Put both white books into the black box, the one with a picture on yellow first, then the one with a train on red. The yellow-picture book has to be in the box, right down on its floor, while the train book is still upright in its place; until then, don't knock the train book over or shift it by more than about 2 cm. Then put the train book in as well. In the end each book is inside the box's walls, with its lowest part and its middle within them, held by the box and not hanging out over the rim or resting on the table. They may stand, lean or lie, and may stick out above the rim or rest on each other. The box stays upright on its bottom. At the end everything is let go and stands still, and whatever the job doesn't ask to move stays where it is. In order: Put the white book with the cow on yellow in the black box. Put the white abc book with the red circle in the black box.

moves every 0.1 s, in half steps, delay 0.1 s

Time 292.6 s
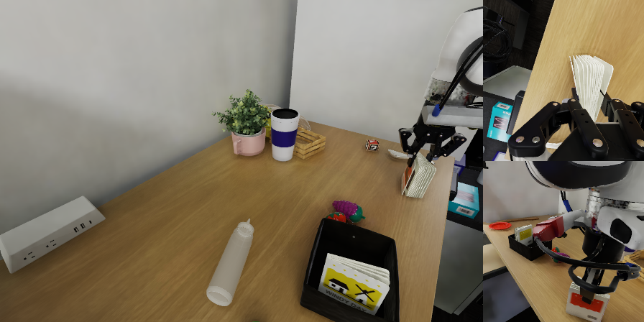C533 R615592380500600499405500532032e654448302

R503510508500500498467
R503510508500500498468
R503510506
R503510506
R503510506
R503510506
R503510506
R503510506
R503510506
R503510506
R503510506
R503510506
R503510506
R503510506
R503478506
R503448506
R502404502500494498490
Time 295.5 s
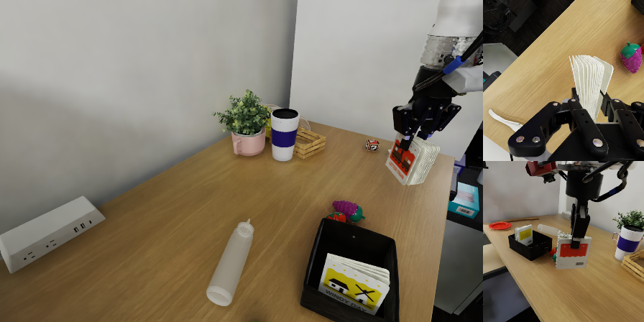C533 R594570365499600499401499483032e663443290

R459478428502462498490
R457478429502458498490
R464478436502462498490
R458478435502462498490
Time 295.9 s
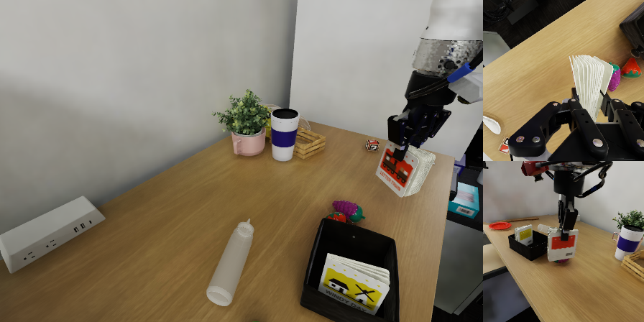C533 R585570355499600499407499464032e661443288

R452478433502460498490
R456478441502464498490
R450478438502462498490
R446480438502460498490
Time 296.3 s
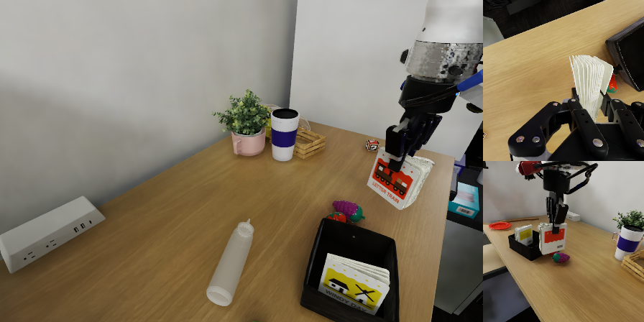C533 R577569346499600499415499447032e660443287

R451484444501464496490
R447486442501462496490
R442488441501460496490
R447488448501464496490
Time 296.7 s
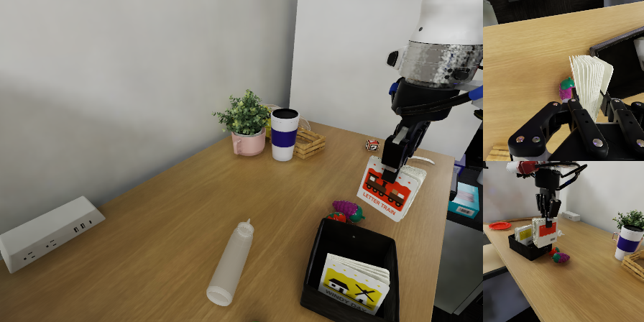C533 R568569337498600500427499432032e658443286

R445490446501464496490
R449490448501466494490
R452490452501468494490
R463490464501474494490
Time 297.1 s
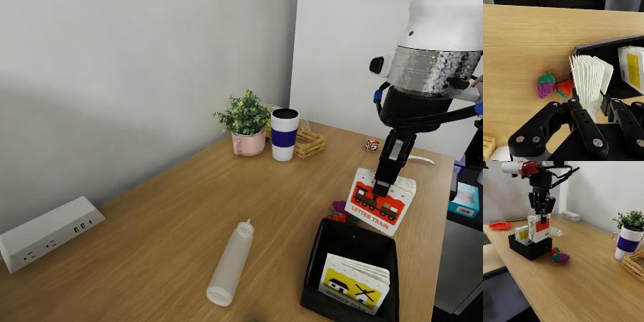C533 R559569329498600500441499420032e654444285

R473494473501480496490
R479498480501486496490
R484500482501488496490
R486500484501490496490
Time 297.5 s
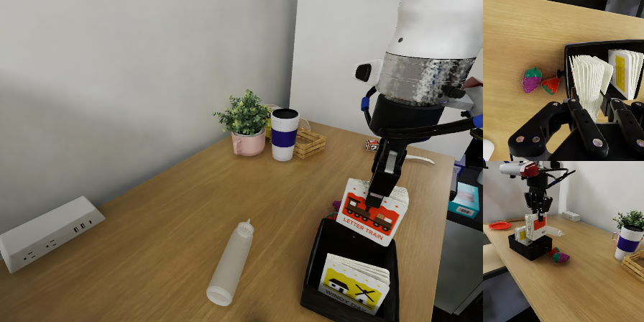C533 R554570324498600500449499414032e651445285

R486498484503492496490
R486498486504492498490
R486496488504492498490
R487496490504492498490
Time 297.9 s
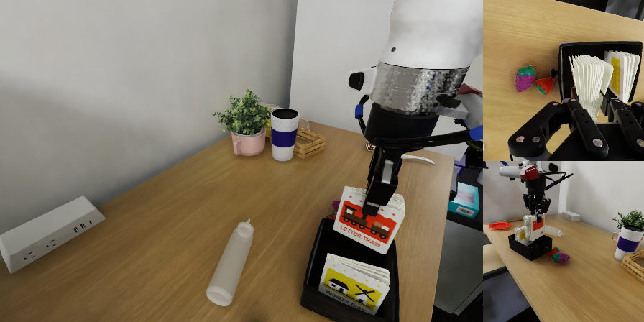C533 R552572322499600499452499412032e648446286

R489494491504494498490
R491492495
R496490499
R498488500
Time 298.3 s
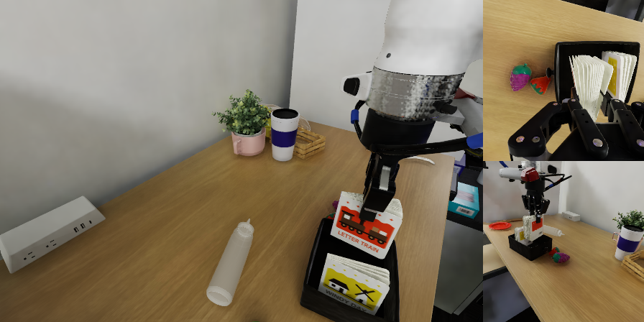C533 R551573320500600499454499411032e647447286

R500486502
R500486502
R502488502
R504490501
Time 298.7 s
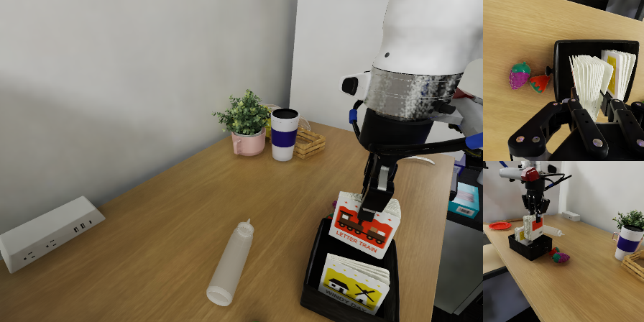C533 R550573320499600499455499411032e647447286

R508492503
R508492503
R508494501
R506494499
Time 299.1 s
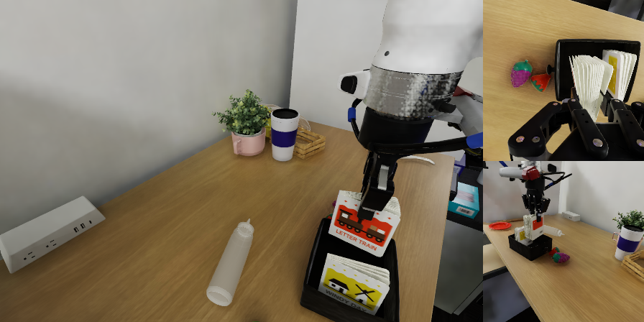C533 R550572321500600500456500410032e647447286

R504496498
R504498498
hold
hold
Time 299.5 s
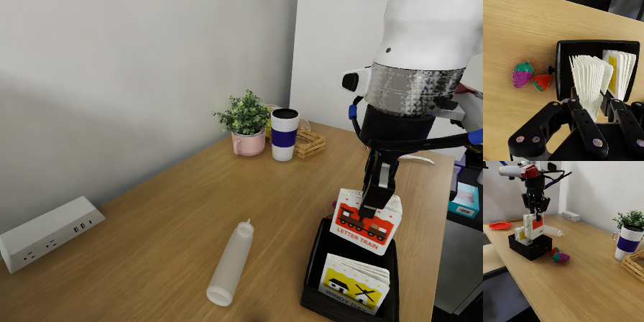C533 R550571321501600501455501411032e647447285

hold
hold
hold
hold
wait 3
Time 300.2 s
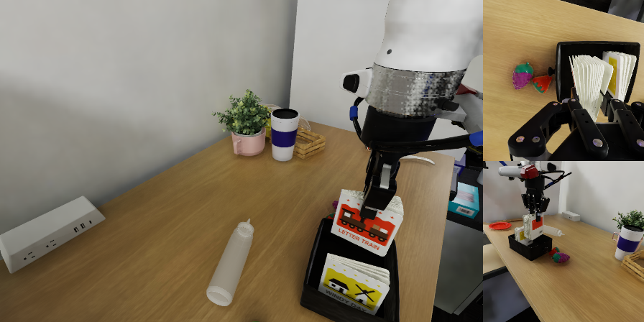C533 R551572321501600500455501411032e647447286

hold
R494520501
R488542503498500502490
R486566504
R484582504
R484578504
R484572504
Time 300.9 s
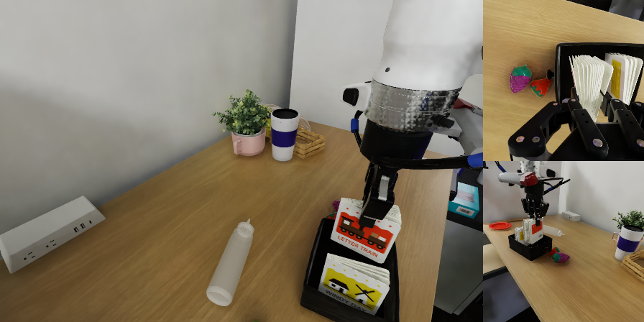C533 R551578320501600500455501411032e645448286

R484562504
R484552504
R484546504
R484540504
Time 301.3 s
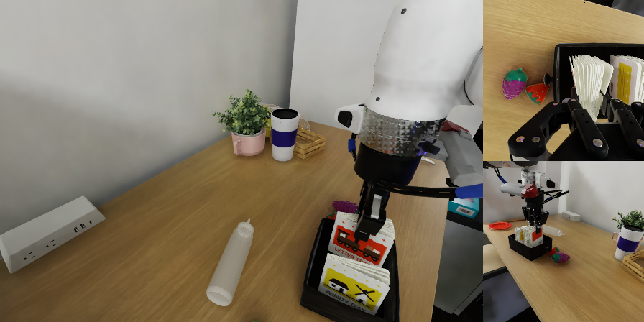C533 R551585320501600500455501411032e640450288

R486538504
R486536504
R486532504
R492526501
